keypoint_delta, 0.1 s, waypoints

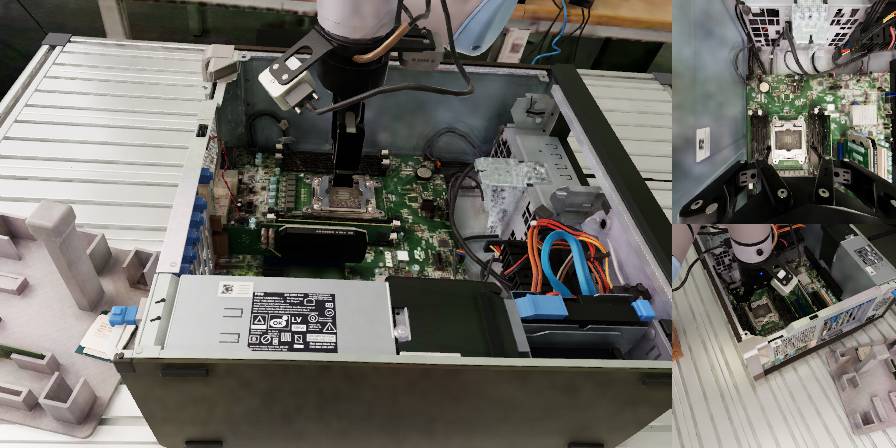R 40 410 482, 0 100 0, 1 0 -100, 64. Camera 492, 6 73 68, 100 -8 0

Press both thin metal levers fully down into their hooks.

R500481498498499495499499504
